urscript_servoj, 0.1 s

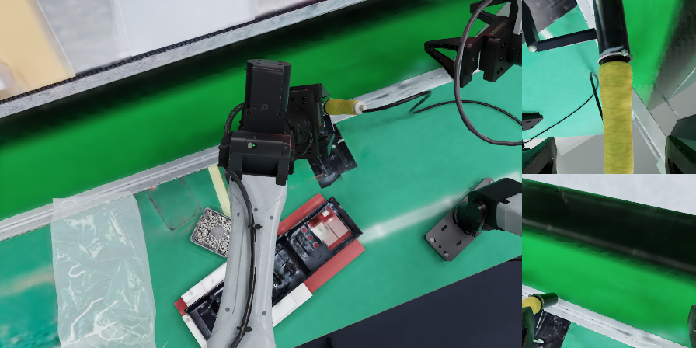R joints -18 52 64 -47 -16 -10, 277 -352 309, 84 2 -55, 1 -100 -2, 98. L joints -46 127 118 -43 35 -106, 324 -160 194, -5 -77 -63, 75 -45 48, 69. Camera 206 82 760, 19 -16 -97, -65 -76 0
servoj([-0.3172, 0.9039, 1.1221, -0.8247, -0.2837, -0.1764]) # right
rq_move(0) # right
servoj([-0.7944, 2.2127, 2.0667, -0.7429, 0.6164, -1.8454]) # left
rq_move(76) # left

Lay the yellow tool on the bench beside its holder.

servoj([-0.7982, 2.2259, 2.0969, -0.7402, 0.6401, -1.8473]) # left
rq_move(78) # left
